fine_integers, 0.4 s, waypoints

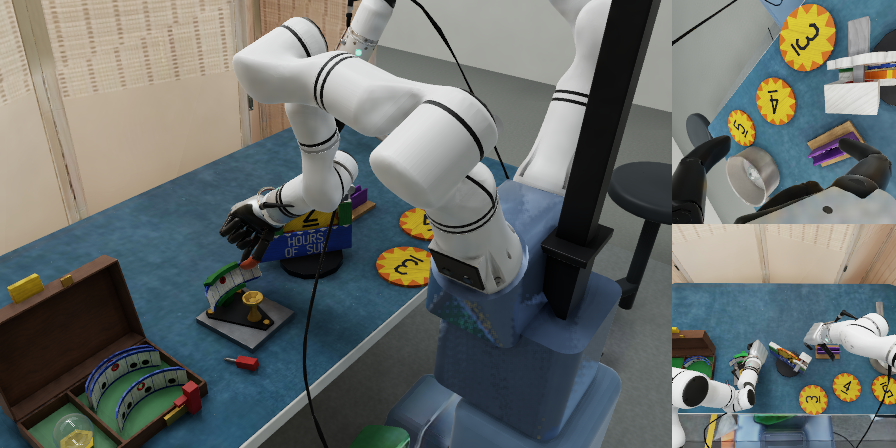R 405 -162 234, -41 -36 -84, 57 62 -54, 98, tips -1 72 143, -9 155 156, -18 81 95, -35 85 84, -51 84 72. L 434 130 75, -1 44 -90, 80 -53 -27, 2, tips -1 95 114, 20 103 151, 26 76 99, 42 76 86, 54 81 69. Camera -267 719 762, 53 -65 -55, -77 -63 0
40543,-16175,23400,-10288,-25918,7337,9786,-51,7184,14283,-871,15500,15635,-1833,8115,9485,-3512,8451,8445,-5108,8446,7173,43388,13046,7546,-24277,-12269,-2719,170,-82,9536,11377,2001,10319,15091,2577,7622,9856,4154,7647,8558,5449,8135,6898

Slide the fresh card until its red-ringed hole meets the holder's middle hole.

40545,-16176,23399,-10297,-25918,7318,10258,-50,7222,14262,-878,15447,15647,-1833,8115,9485,-3513,8451,8445,-5107,8447,7170,43246,12982,7638,-24318,-12290,-2705,2400,43,9325,11972,2037,11082,15465,2577,7622,9856,4153,7647,8557,5449,8135,6898
